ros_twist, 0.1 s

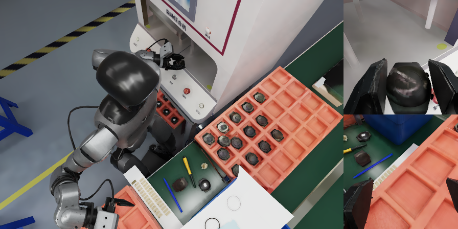R 170 -271 172, 74 35 -57, 42 -91 -2, 80. L -4 347 126, 77 58 -26, 61 -80 2, 45. Camera 261 -167 890, -21 34 -92, 85 53 0

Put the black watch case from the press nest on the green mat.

right_twist: {linear: {x: 0.000, y: 0.000, z: 0.000}, angular: {x: 0.00, y: 0.00, z: 0.00}}
right_gripper: {position: 0.080}
left_twist: {linear: {x: 0.100, y: -0.096, z: -0.025}, angular: {x: -0.02, y: 0.02, z: -0.51}}
left_gripper: {position: 0.038}
